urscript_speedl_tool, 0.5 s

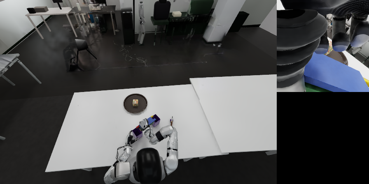R 37 936 399, 24 92 32, 57 13 -81, 53, tips -10 -70 134, -11 -137 131, 4 -79 86, 19 -84 84, 33 -87 74. L -47 1003 335, 77 39 51, -55 1 83, 69, tips -18 59 138, -20 143 131, -1 79 85, 14 83 83, 28 83 77. Camera 1062, -1 77 64, 100 2 0

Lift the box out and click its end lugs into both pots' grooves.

speedl(in_tool([-0.008, 0.004, 0.004, -0.02, 0.00, -0.03]), a=5) # right
rq_move(45) # right
set_thumb([-0.003, 0.010, 0.001]) # right
set_index([-0.004, -0.015, -0.003]) # right
set_middle([0.000, 0.000, 0.000]) # right
set_ring([0.000, 0.000, 0.000]) # right
set_little([0.000, 0.000, 0.000]) # right
speedl(in_tool([0.000, 0.000, 0.000, 0.00, 0.00, 0.00]), a=5) # left
rq_move(174) # left
set_thumb([0.000, 0.000, 0.000]) # left
set_index([0.000, 0.000, 0.000]) # left
set_middle([0.000, 0.000, 0.000]) # left
set_ring([0.000, 0.000, 0.000]) # left
set_little([0.000, 0.000, 0.000]) # left
